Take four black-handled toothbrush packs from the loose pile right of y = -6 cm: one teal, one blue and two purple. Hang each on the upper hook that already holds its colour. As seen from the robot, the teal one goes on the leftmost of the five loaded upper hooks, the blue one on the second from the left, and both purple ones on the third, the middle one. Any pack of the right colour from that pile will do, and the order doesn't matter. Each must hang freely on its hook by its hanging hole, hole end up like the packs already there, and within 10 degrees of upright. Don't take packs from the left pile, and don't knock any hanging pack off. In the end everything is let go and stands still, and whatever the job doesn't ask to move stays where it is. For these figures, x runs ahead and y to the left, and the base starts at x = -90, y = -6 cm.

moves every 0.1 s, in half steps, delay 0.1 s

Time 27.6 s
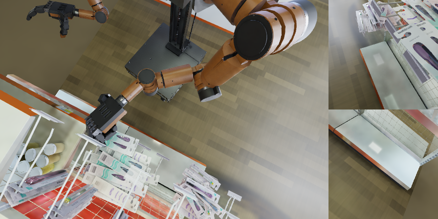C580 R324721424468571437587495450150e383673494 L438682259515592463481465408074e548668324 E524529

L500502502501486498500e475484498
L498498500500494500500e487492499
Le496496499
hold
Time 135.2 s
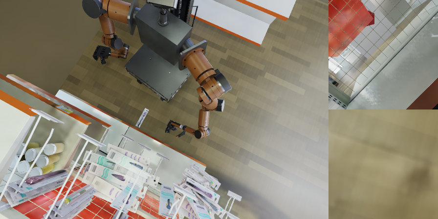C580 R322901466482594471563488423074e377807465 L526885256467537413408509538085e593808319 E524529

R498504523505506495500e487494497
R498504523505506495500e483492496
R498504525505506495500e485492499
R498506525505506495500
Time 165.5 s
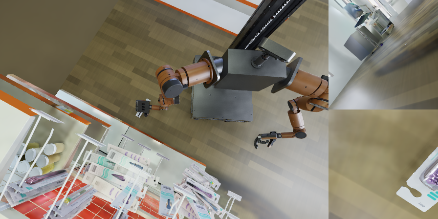C580 R442917333512597519576504435013e503805329 L752886228521537409402509482085e773806317 E471529

B478501478
B478501478
B479501478
B479501478
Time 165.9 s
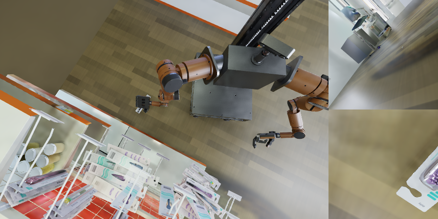C580 R442917344512597519573504432013e502805339 L748886229517537409402509485085e773806317 E471529

B479502478
B478502478
B478501478
B478501478
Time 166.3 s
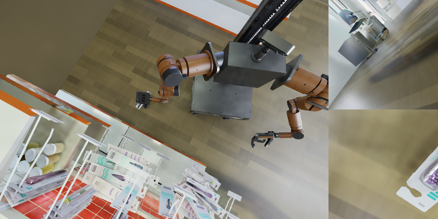C580 R443917356513597519571504430013e503805348 L745886230514537408401509488085e772806317 E471529

B478501478
B478501478
B478501478
B478501478
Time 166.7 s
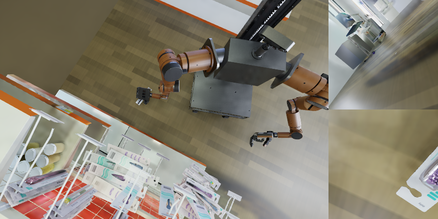C580 R444917367514597518569504427013e503805358 L741886231511537408401509492085e771806317 E471529

B483500483
B488500488
B493499492
B496499495
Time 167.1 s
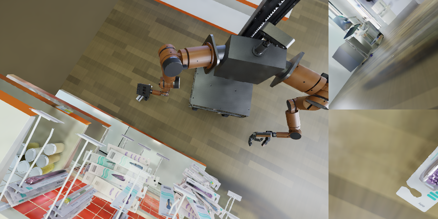C580 R444917377514597518566504425013e504805365 L738886232508537407401509495085e770806317 E471529

hold
hold
hold
hold
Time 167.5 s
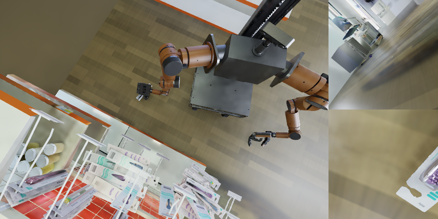C580 R444917378514597518566504425013e504805367 L737886231508537407401509495085e770805317 E471529

hold
R500488500 L500486500
R500478500 L500474503
R500474500 L498470504
R500474500 L498470504
R500474500 L498470501
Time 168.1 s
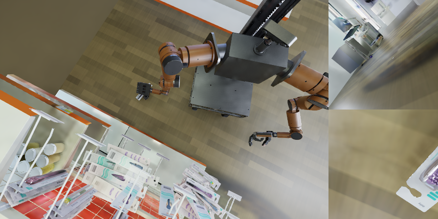C580 R444913378514597518566504425013e504801367 L736881232508537407401509495085e770802317 E471529

R500474500 L498470501502500499500
R500480500 L498478501
R500480500 L498478501
R500478500 L498474504
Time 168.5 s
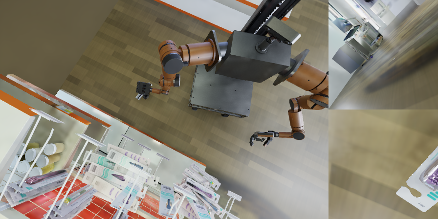C580 R444909378514597518566504425013e504797367 L736876232508537408401510495085e770798318 E471529

R500474500 L498470504
R500474500 L500470503503500500500
R500474500 L500470503
R500474500 L498470501
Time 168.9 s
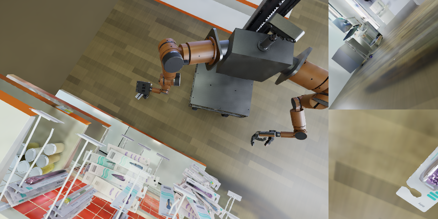C580 R444904378514597518566504425013e504792367 L736870233508539408401510496085e770793318 E471529

R500480500 L498478501
R500480500 L498478501
R500478500 L497472503
R500474500 L498470504
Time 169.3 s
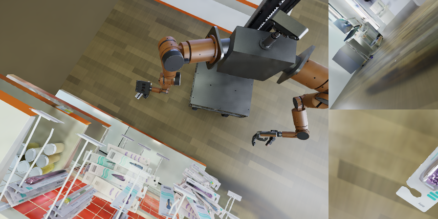C580 R444900378514597518566504425013e504788367 L735865233508539408401510496085e770789319 E471529

R500474500 L500470503502500499500
R500474500 L498470501
R500474500 L498470501
R500480500 L500478503
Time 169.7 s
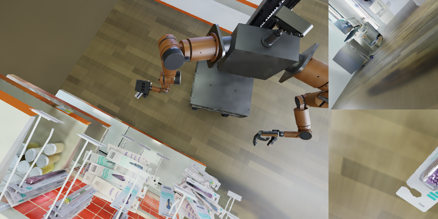C580 R444895378514597518566504425013e504783367 L735859234508539408401510496085e770784319 E471529

R500480500 L500478503
R500478500 L497474503503498500500
R500474500 L497470503
R500474500 L498468501
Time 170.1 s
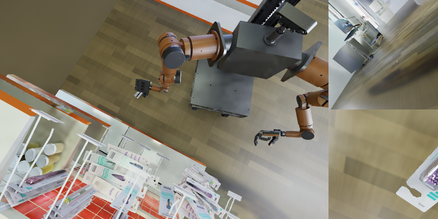C580 R444891378514597518566504425013e504779367 L735854234509540409401511495085e770779320 E471529

R500474500 L500470503
R500474500 L500470503
R500480500 L498478501
R500480500 L498478501
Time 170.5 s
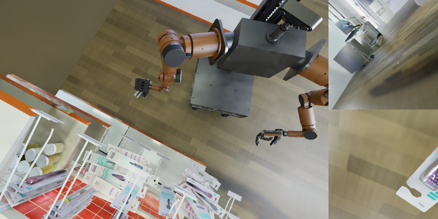C580 R444886378514597518566504425013e504774367 L734849235509540409401511495085e770774320 E471529

R500478500 L498474504
R500474500 L498470504503500500500
R500474500 L498470501
R500474500 L498468501
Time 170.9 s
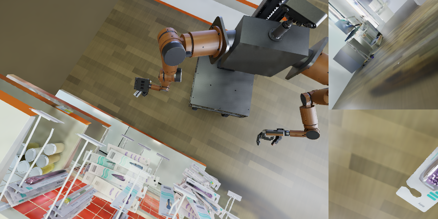C580 R444881378514597518566504425013e504769367 L734844236509541409401510495085e770770321 E471529

R500474500 L498470504
R500480500 L498478501
R500480500 L498478501
R500478500 L500474503
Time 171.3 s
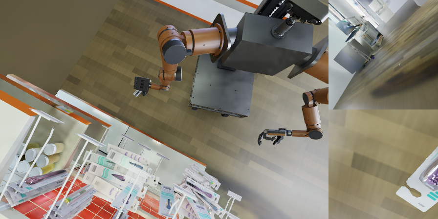C580 R445877378514597518566504425013e504765367 L733838236509541409401511495085e770766321 E471529

R500474500 L500470503502500499500
R500474500 L497470503
R500474500 L497468503
R500474500 L500470503
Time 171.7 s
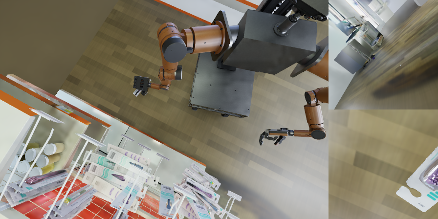C580 R445872378514597518566504425013e504760367 L733832236509542410401511495085e769761322 E471529

R500480500 L498478501
R500480500 L498478501503500500500
R500476500 L500474503
R500474500 L498470501
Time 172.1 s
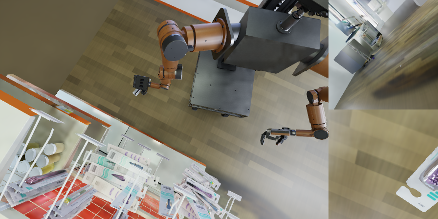C580 R445868378514597518566504425013e504756367 L733828237509543410401511495085e769757322 E471529

R500474500 L497470503
R500474500 L497470503
R500474500 L500468503
R500482500 L500478503
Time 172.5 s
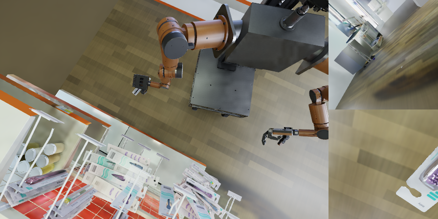C580 R445863378514597518566504425013e504751367 L732822237509543410401511496085e769752322 E471529

R500480500 L498478501
R500476500 L498474501503500500500
R500472500 L498470504
R500474500 L497470503
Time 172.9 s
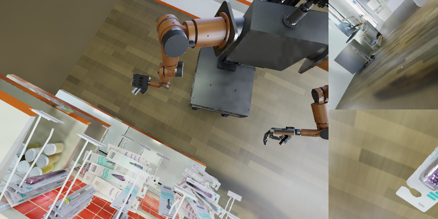C580 R445858378514597518566504425013e504746367 L732817238509544411401511496085e769747322 E471529

R500474500 L498470501
R500474500 L500470503
R500482500 L500478503
R500482500 L498478501
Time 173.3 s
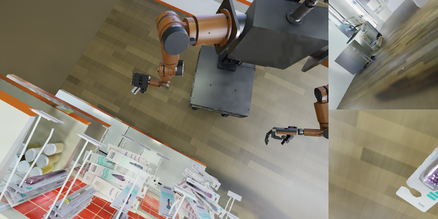C580 R445854378514597518566504425013e504741367 L732811238509544411401511496085e769742323 E471529

R500478500 L498474501502500499500
R500472500 L498468504
R500474500 L497470503
R500474500 L497470503
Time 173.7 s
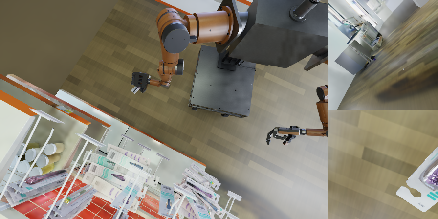C580 R445849378514597518566504425013e504737367 L731806239509545411401512496085e769738323 E471529

R500474500 L500470503
R500480500 L500478503
R500480500 L498478501503500500500
R500476500 L498474501
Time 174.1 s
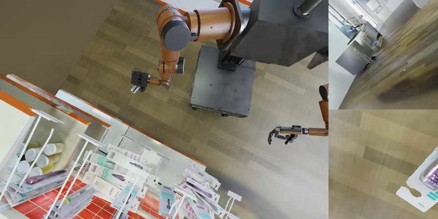C580 R445845378514597518566504425013e503733365 L731801240509545411401512496085e769734324 E471529

R500474500e460478370 L498470501e503506503
R500474500e456482353 L498470504e504518505
R509470498e465478384 L499478501
R504474496 L499472501
